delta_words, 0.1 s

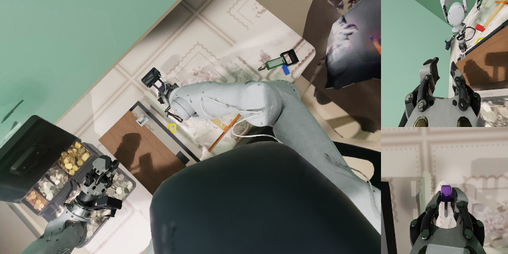R -111 1035 312, -44 80 41, 69 0 73, 23. L -245 832 23, 51 1 86, 45 85 -28, 27. Camera 1054, 0 99 16, 100 0 0

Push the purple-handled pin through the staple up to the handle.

R right 0 close 23 L left 6 up 10 near 1 tipaway 5 cw 3 tipleft 4 close 1
